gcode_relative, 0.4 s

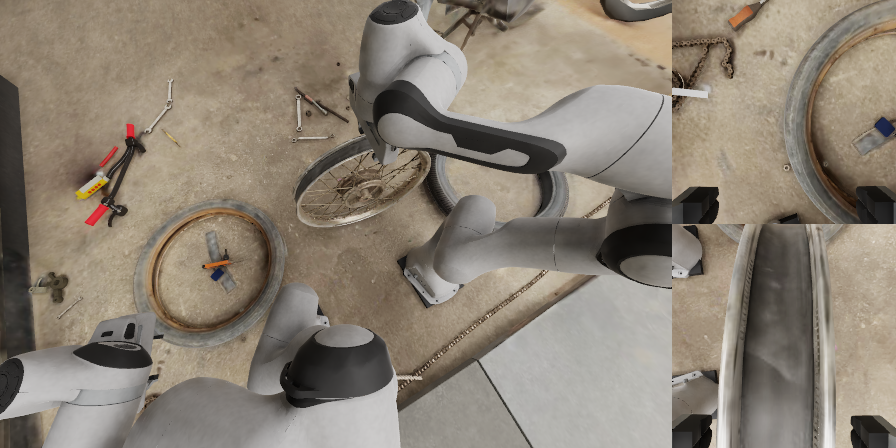R 311 -134 465, 1 0 -100, 99 -13 1, 76. L 112 565 302, -1 -3 -100, 94 -35 0, 78. Camera -20 132 961, 33 -16 -93, -47 -88 -1

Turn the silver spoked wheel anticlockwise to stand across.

T1 G91 G1 X-0.6 Y0.2 Z13.5 A0.0 B0.0 C0.0 S78.0
